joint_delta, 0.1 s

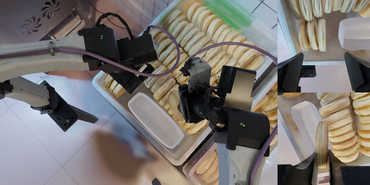R joints 34 106 105 -67 -26 -26, 298 -40 211, 4 55 -84, 91 -37 -19, 18. L joints -33 88 78 -67 -9 -31, 247 157 165, 27 0 -96, -1 -100 -1, 82. Camera 149 -7 795, 15 15 -98, 70 -72 0

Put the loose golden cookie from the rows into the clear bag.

R536489496415559383498 L498449427553481492501
